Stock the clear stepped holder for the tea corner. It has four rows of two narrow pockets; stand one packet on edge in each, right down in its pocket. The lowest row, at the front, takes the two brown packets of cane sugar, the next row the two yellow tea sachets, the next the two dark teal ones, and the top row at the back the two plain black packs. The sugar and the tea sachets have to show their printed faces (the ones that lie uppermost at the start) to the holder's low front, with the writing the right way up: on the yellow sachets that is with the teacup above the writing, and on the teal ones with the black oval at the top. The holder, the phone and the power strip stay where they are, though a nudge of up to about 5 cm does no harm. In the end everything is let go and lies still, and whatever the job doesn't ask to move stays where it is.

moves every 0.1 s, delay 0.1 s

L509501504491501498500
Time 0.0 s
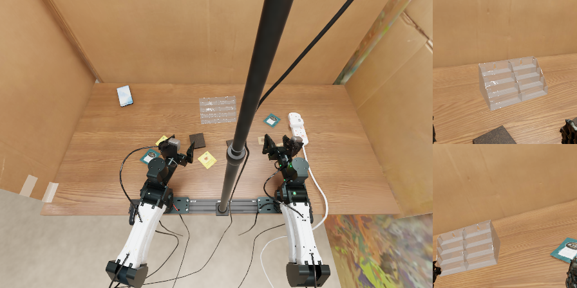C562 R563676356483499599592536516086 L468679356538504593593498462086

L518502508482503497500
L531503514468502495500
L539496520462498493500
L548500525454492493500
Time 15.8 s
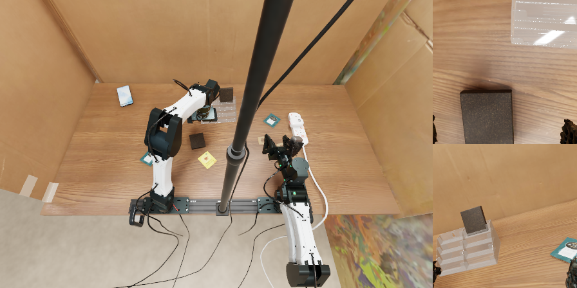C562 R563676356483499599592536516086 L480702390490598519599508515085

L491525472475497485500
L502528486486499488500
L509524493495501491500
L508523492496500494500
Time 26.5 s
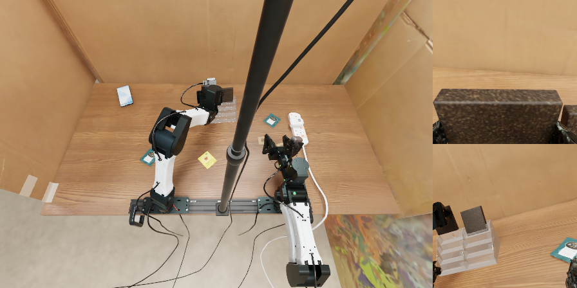C562 R563676356483499599592536516086 L491689434493533594600503506068

L501497501
L501497501501500499490
L501497501
L501499501501500499504
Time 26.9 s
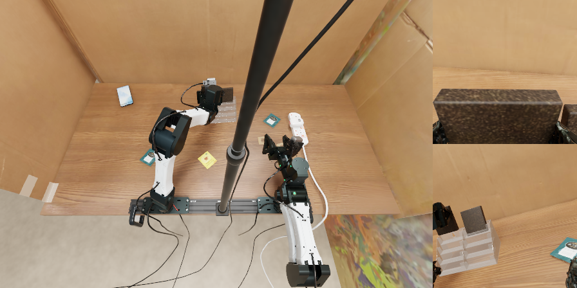C562 R563676356483499599592536516086 L491689434493533594600503506068

L502501502
L501506501501500500490
L501509501
L500510501500500500504
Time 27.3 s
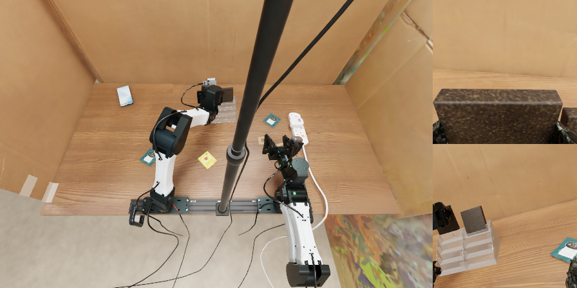C562 R563676356483499599592536516086 L491689434494531595600501506068

L499512500
L499512500498500501490
L498511501
L498508501499500500504
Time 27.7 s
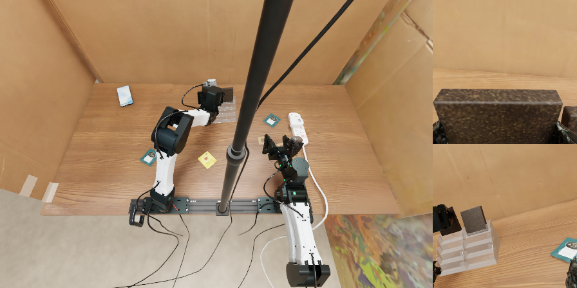C562 R563676356483499599592536516086 L492691435494531595600501506068

L498504500
L498502500500500500490
L498502500
L498502499499499500504
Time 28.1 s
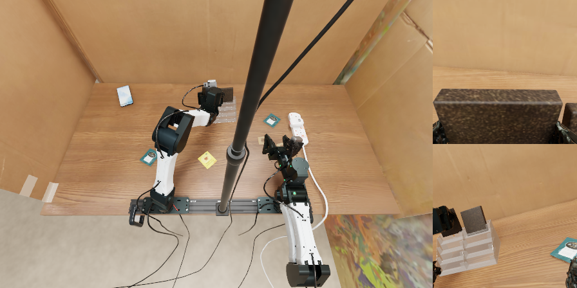C562 R563676356483499599592536516086 L492692435494531595600501506068

L498502499
L498502499499500500490
L498502499
L499502499499500500504
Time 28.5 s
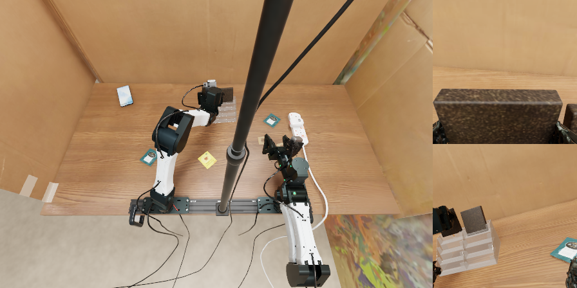C562 R563676356483499599592536516086 L492692435493531595600501506068

L500502499
L501501499500500500490
hold
L501501499500500500504
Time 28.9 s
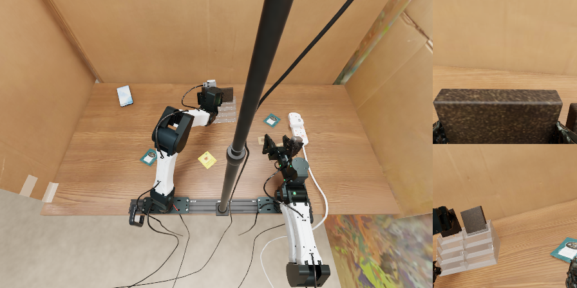C562 R563676356483499599592536516086 L491693435493531595600501507068

L500507497499500501500
L499513496498500501490
L499519493
L499523492497500502504
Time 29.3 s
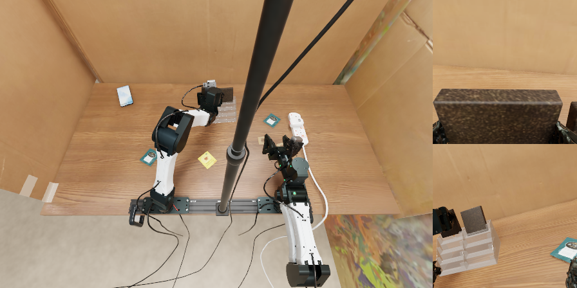C562 R563676356483499599592536516086 L491693435493532595600502507068

L500522492497500502500
L501516494498500501490
L501510495498500501518
L501510495497500502518
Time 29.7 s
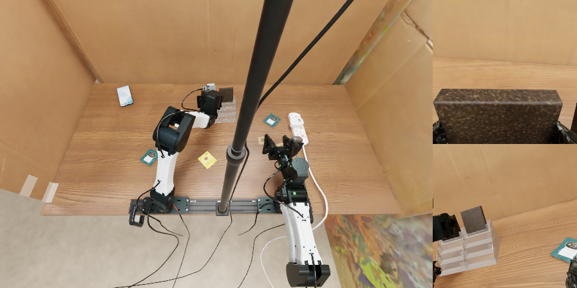C562 R563676356483499599592536516086 L490698434493533594600503507071

L502499498500500501512
L503489501502500499500
L505487488
L506485475501500500500
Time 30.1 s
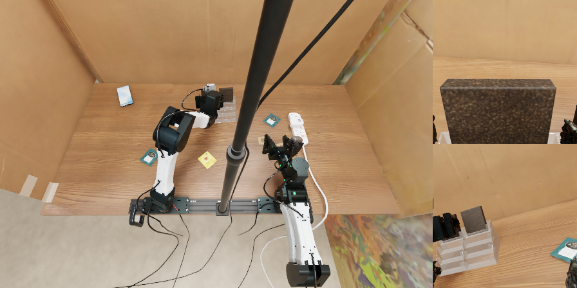C562 R563676356483499599592536516086 L490698434493534594600503507085

L501479462499500501500
L499469457499499501500
L479469453491500506500
L459478449482502511500
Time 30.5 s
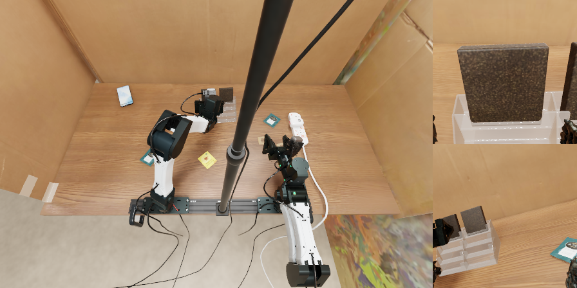C562 R563676356483499599592536516086 L489697422493541591600507504085

L447488446475505513500
L441492448472508513500
L444492452471511511500
L449491456471515509500
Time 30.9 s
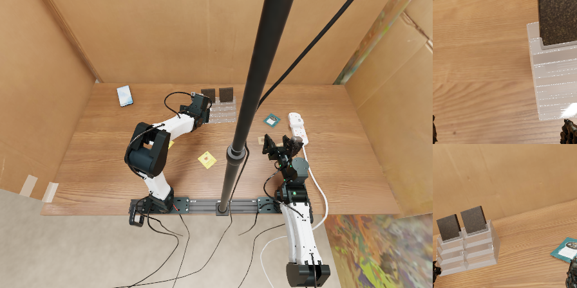C562 R563676356483499599592536516086 L466698399484572567597526495085

L451491458471517506500
L452488461472518504500
L452493461471518501500
L451500460469518500500
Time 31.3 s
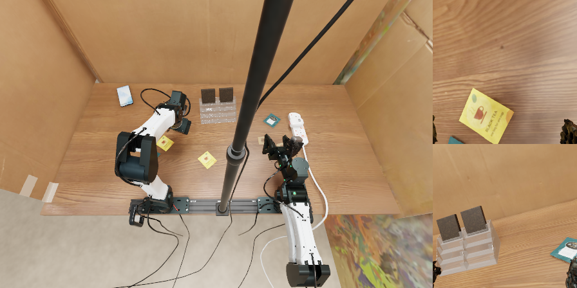C562 R563676356483499599592536516086 L447701381483592535594526477085

L449503459468518498500
L448507459467517496500
L451510464470516495500
L453512469474514495500
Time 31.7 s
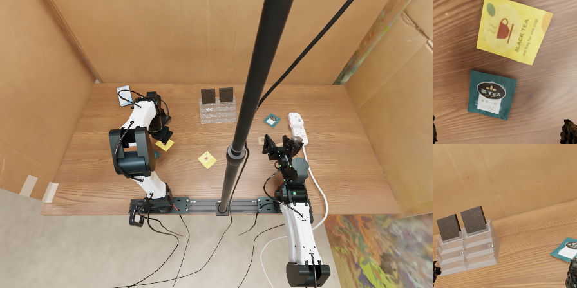C562 R563676356483499599592536516086 L428703363487599496591511461085

L468517483484512496500
L481522494492510498500
L491520502497508500500
L496520499498506500500
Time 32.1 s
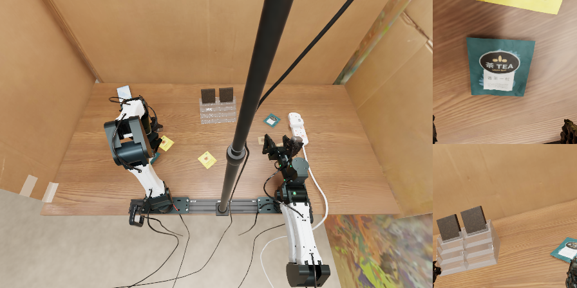C562 R563676356483499599592536516086 L418710358491597479588498452085

L498515494497504500500
L498509493497502501500
L498504495498502501500
L498503496
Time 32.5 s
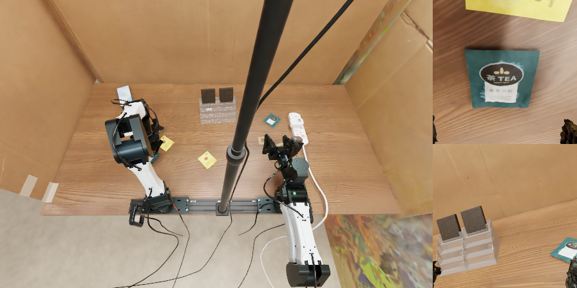C562 R563676356483499599592536516086 L418713357491597478587497451085

L498503495
L498503495
L498502496
L498501498
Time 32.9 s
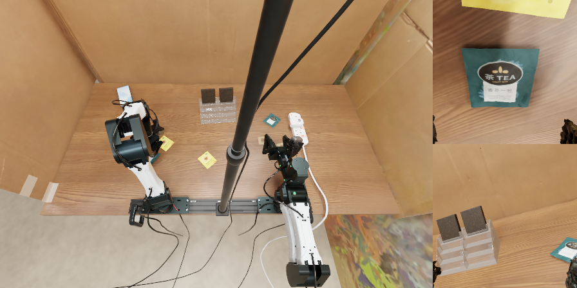C562 R563676356483499599592536516086 L418713356491597477586497450085

hold
hold
hold
hold
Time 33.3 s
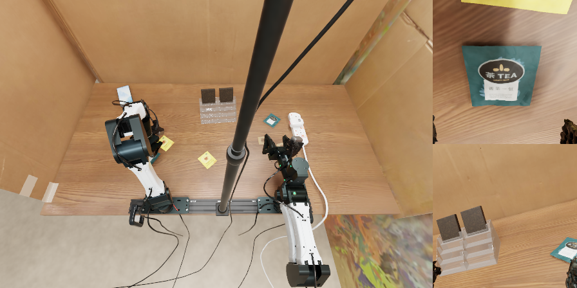C562 R563676356483499599592536516086 L418713356490597477586497449085

L500510502
L501520504500499500500
L502528502
L503529500
L503523499
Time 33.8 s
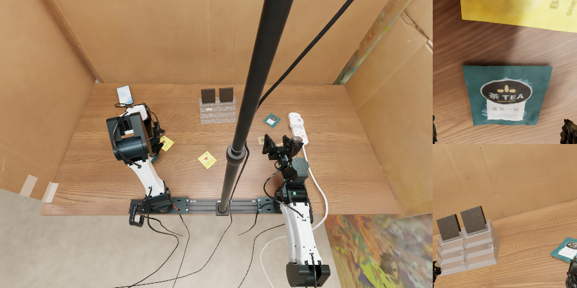C562 R563676356483499599592536516086 L417720357489597478586498449085

L503518499
L503513500
L503511500
L503509500
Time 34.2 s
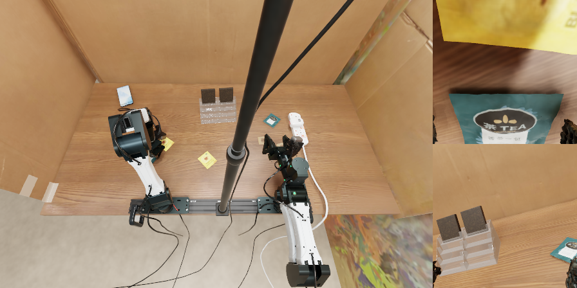C562 R563676356483499599592536516086 L417727357490597477586497449085

L503507500
L503504500499499500478
L503503500499499500478
L503503500499499499489
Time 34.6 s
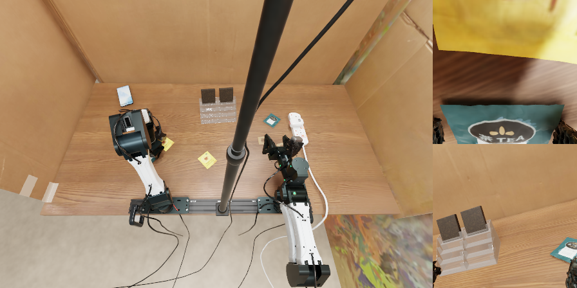C562 R563676356483499599592536516086 L417728357489597477586498449071

L503503500500499499495
L503494500500499499495
L503485500499499499495
L502477502500499499505
L500469507503499500500
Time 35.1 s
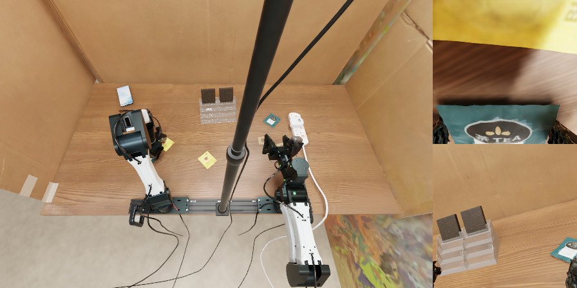C562 R563676356483499599592536516086 L418727353491595471586493449068

L498473515507499502500
L497477517509499502500
L498482515508499502500
L498484514507499502500
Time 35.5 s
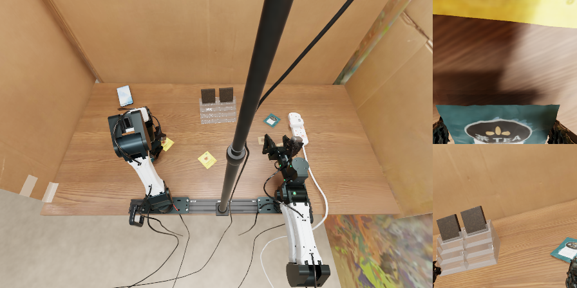C562 R563676356483499599592536516086 L418724354491595472586493449067

L498484514507499502500
L498485514507499501500
L499487512506499501500
L501493507503500500500
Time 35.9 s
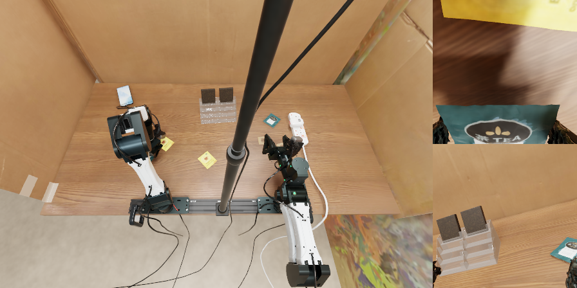C562 R563676356483499599592536516086 L417721356490596476586497449067

L501498502
hold
hold
L511496510505499500500
L520493520511498500500
